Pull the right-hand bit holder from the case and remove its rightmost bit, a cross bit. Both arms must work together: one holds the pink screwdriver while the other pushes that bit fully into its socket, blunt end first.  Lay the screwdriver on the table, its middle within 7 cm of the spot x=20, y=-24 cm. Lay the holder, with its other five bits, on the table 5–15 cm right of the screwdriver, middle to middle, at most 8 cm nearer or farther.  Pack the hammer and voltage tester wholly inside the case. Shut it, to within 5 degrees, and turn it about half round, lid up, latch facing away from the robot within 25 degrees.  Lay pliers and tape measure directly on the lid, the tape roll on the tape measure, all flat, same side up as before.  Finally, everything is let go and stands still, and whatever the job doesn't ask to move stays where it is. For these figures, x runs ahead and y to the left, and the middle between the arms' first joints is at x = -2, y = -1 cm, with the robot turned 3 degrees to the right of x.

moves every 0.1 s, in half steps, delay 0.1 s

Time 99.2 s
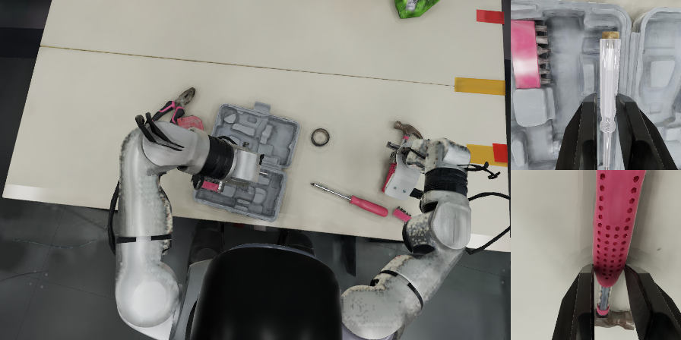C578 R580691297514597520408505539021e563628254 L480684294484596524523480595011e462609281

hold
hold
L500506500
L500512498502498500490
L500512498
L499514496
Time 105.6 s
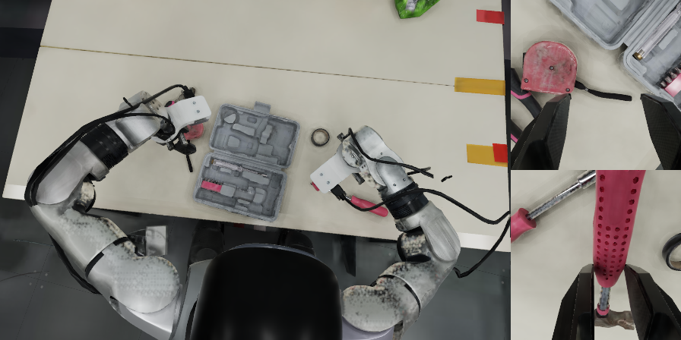C578 R543679291509599506442501582021e563635250 L461674303528596505545492411050e429615268

R429488495499528506490 L503484526502486471500
R430494491499530504490 L502478530504486471500
R425492494499534504490 L501480526502484467500
R431492497499528504490 L503484522502486469500
R435494494499532504490 L501482524502484469500
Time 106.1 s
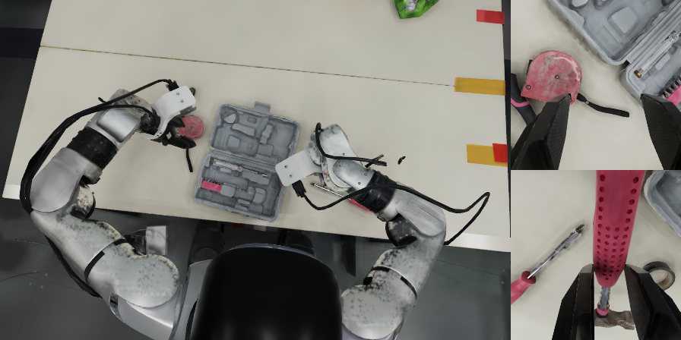C578 R526677289506600501462502593021e556632258 L461673307546589507552480417050e427618266

R429494495499534504490 L501482526502482467500
R435492498501530504490 L503482522502484471500
R439494500500532502490 L503482524502486469500
R434496500500536502490 L501480524502484467500
R436494502500530502490 L499482522502484471500
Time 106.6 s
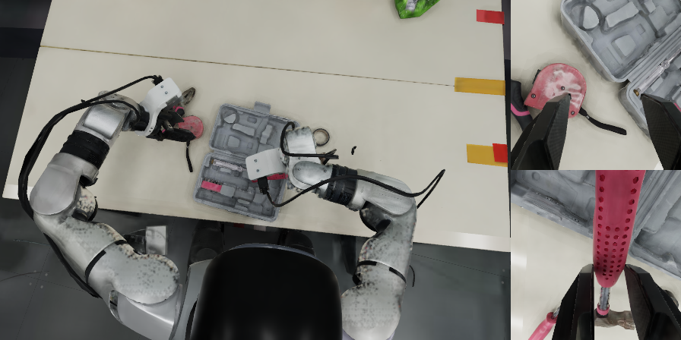C578 R511677286503600496484505599021e545631265 L460672311561578512556468424050e427621265

R440496502498534502490e434482521 L499482522502484471500
R442496503500534500490e434480517 L501482522502486471500
R439498498498530500490 L499482522500486472500
R466500502500520500490 L498484516502490482500
R473496508502518502490 L498486514502490484500
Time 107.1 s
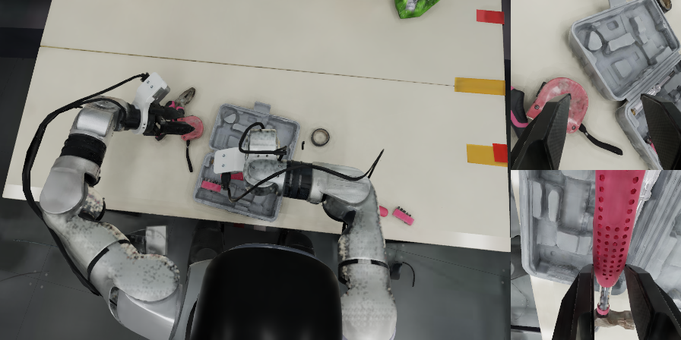C578 R497678284501600491506509599021e530629269 L460671314573566518557456431050e428624265

R469494508504514501490 L498486512502492484500
R462494505502514504490 L498488512502492484500
R471492508502512502490e470482502 L497488510502492486500
R477492509504510501490e476480503 L499488508502494488500
R476494503500508502490 L501488508503494490500
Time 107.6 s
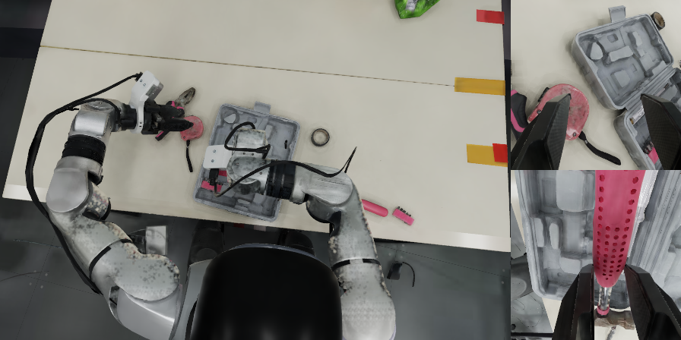C578 R492679285501600491517509598021e523630269 L459670316577559522557450434050e429626266

R476496501501508504490 L501488508503496490500
R476494505502508504490 L499490508503496490500
R479492507504508501490 L499490508503496490500
R485492508 L499488508503496494500
R491492509 L501490506503498496500
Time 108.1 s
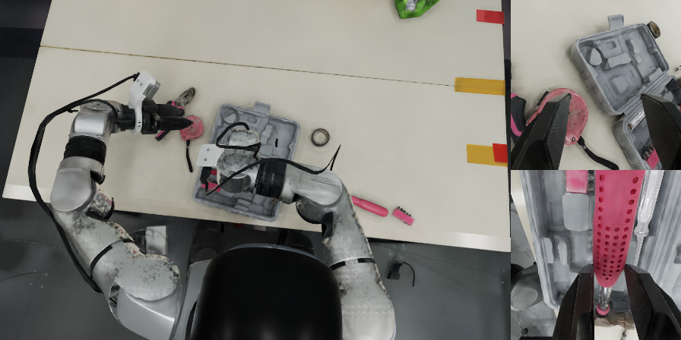C578 R488679284499599489523511597021e519629268 L459670317580555524556447436050e430627266

R493492509 L501490504
R493492509506498501490 L499492504
R493492507 L499492504
R493490507 L499492504
R493490507 L501492504
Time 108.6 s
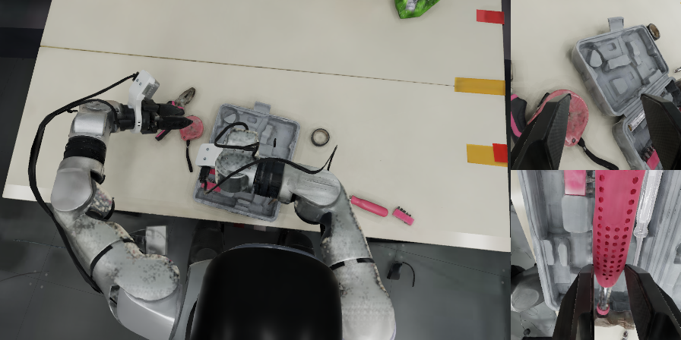C578 R488679284500599489524511596021e519629268 L459669317580555525556447436050e430627266

R493492507 L501492504
R493492509 L500492502
R493492509 L500492502
R493492509 L501490504
R493492509 L499490504
R493492509 L499490504
R493492509 L499490504
R493492507 L499490504
R493492507 L499490504
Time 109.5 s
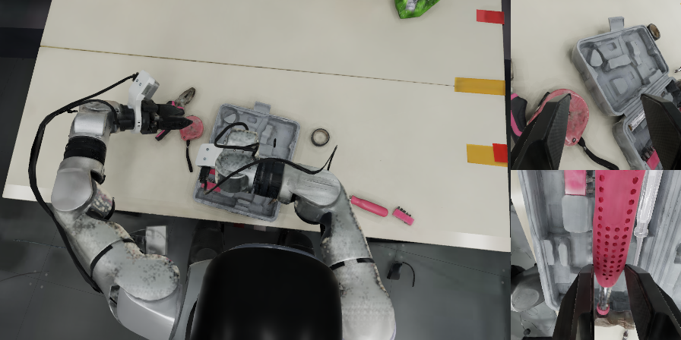C578 R488679284500599489524511596021e519629268 L459669317580555525556447436050e430627266

R495492507 L501492504
R495492507 L502494502
R495494507 L502496502
R495494507
R495494505
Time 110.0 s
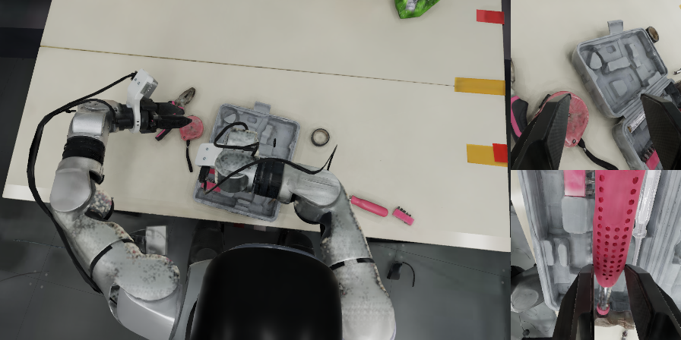C578 R488679284500599490524510596021e519629268 L459669317580554525556447436050e430627266

R495494505
R495494505
R495494505
R495494507
R495494507
R495494507
R495494507
R495494507
R497496504
R496496502
R496496502
R496496502
R496496502
R496496502
R496496502
R498496502
R498498502
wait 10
R498504500500500498490
R496510501499500494490
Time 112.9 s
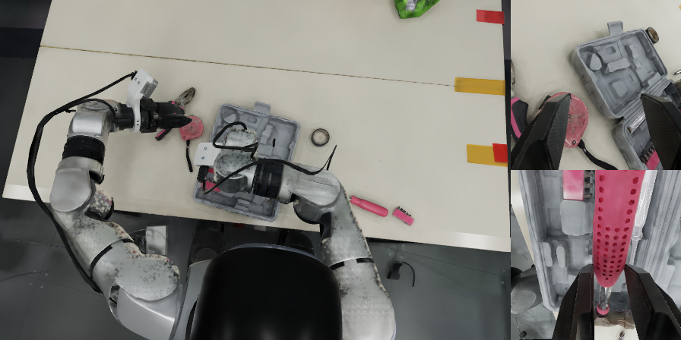C578 R488678285499600491524509597021e518628268 L459668317580554526556447436050e430627266

R498512502501502492490
R500516502501502492490
R504516501501502492490
R504514501499502494490
R506518499
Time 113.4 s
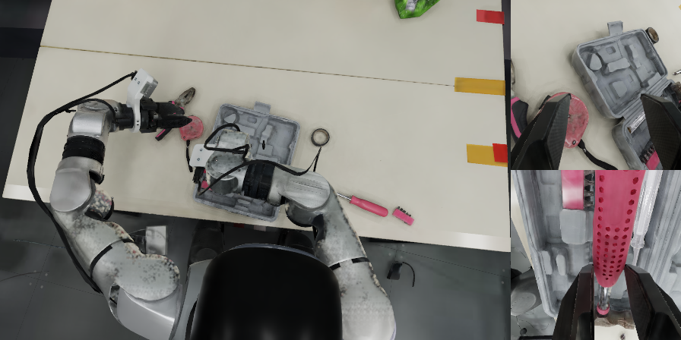C578 R486680285503600492524507597021e515629267 L459668317580554526556447436050e430627266

R506520499
R504516499
R504516499
R504518499
R504516498
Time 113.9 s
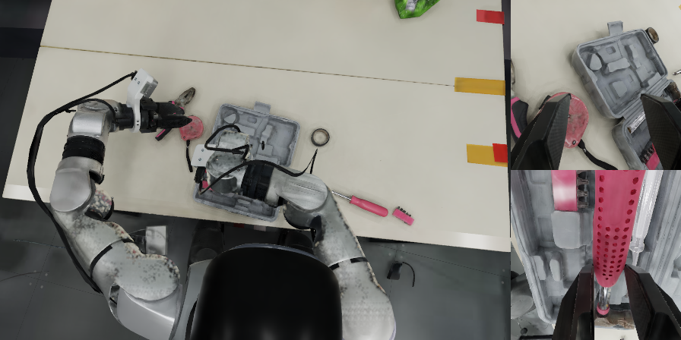C578 R486683285503600491525507597021e514630266 L459668317580554526556447436050e430627266

R502514500
R502516498
R502518498
R502518498
R500518498
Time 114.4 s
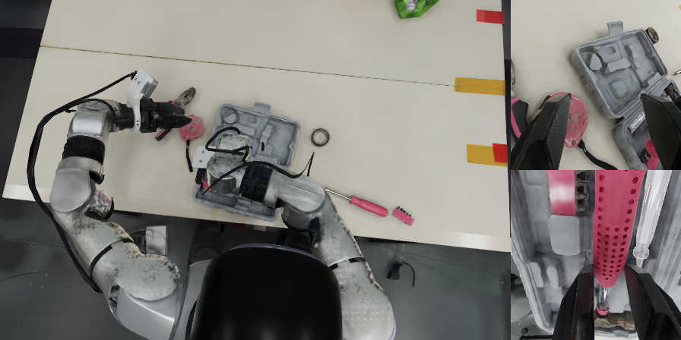C578 R486686285504600491525508597021e513632266 L459668317580554526556447436050e430627266

R502520498
R502514500
R504510498
R500500500
hold
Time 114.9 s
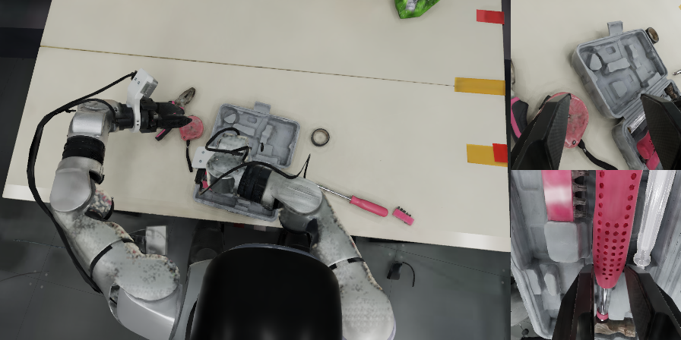C578 R486687285503600491525508596021e513632265 L459668318580554526556447436050e430627266

hold
R502502498
hold
hold
R502502500500500500514
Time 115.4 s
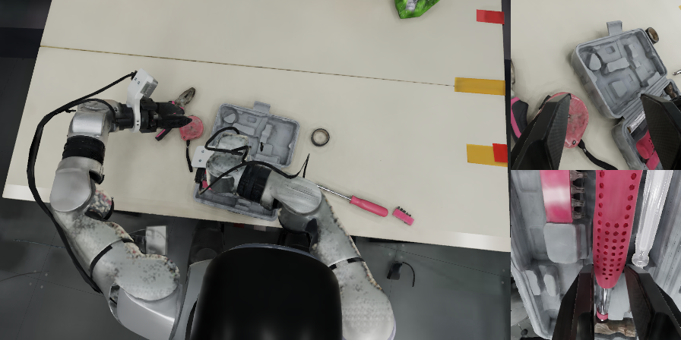C578 R486687285503600491525508596021e512632265 L459668318580554526556447436050e430627266

R502502500500500500505
R502500498
hold
R502476498
R502450500
